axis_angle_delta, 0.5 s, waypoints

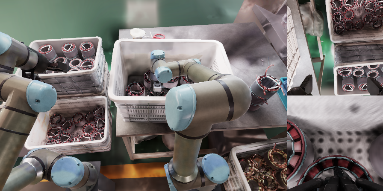R 421 -94 74, -33 1 -94, 4 100 0, 0. L 374 362 430, 47 -1 -88, 3 100 0, 88. Camera -124 -23 982, 54 1 -84, -2 -100 -2

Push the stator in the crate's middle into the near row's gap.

right position: -3.4 0.4 0.0; rotation: -0.16 0.97 -0.17 0.2
